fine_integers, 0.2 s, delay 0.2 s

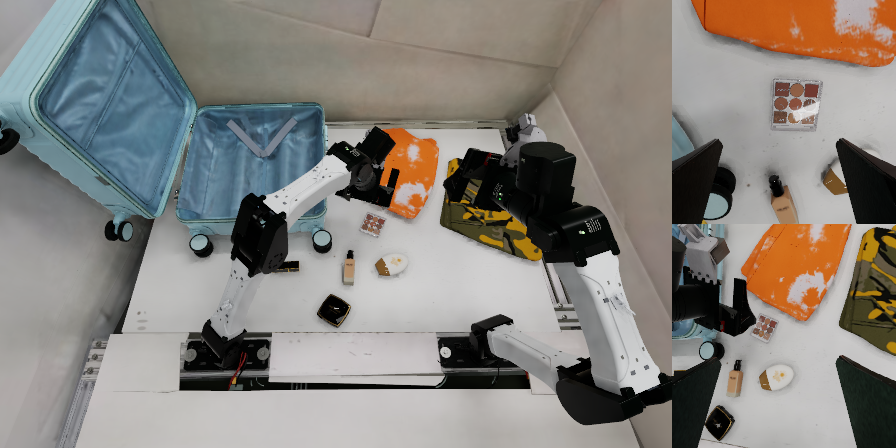R 252 -227 341, 87 19 -46, 5 -95 -30, 95. L 375 -41 117, 41 -23 -88, -36 -93 7, 95. Camera -195 40 927, 52 0 -85, -1 -100 -1
25159,-22718,34091,-24615,1568,-14401,9507,37542,-4133,11671,28555,-5115,6918,9540

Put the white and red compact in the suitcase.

25160,-22718,34095,-24614,1568,-14403,9507,37336,-5692,7842,29341,-6089,6224,9540
